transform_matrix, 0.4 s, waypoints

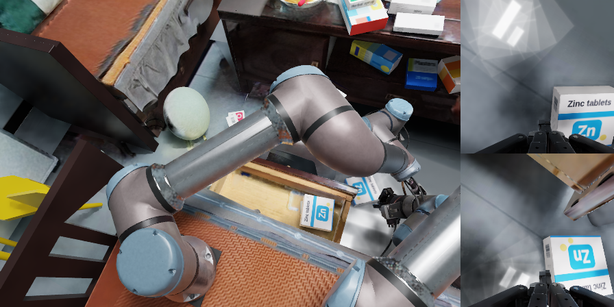R 432 -199 62, 13 40 -91, 83 46 32, 0. L 564 -108 64, -30 12 -94, -79 -59 18, 1. Camera 66 -2 1217, 30 32 -90, 38 -91 -19
right matrix: -0.542 0.830 0.128 0.432 0.795 0.457 0.399 -0.199 0.272 0.318 -0.908 0.062; gripper: 0.000
left matrix: 0.536 -0.788 -0.303 0.564 -0.798 -0.590 0.124 -0.108 -0.277 0.176 -0.945 0.064; gripper: 0.001

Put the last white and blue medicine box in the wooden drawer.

right matrix: -0.541 0.831 0.130 0.429 0.796 0.456 0.399 -0.188 0.272 0.319 -0.908 0.025
left matrix: 0.537 -0.788 -0.302 0.555 -0.798 -0.591 0.122 -0.101 -0.274 0.176 -0.945 0.026; gripper: 0.000
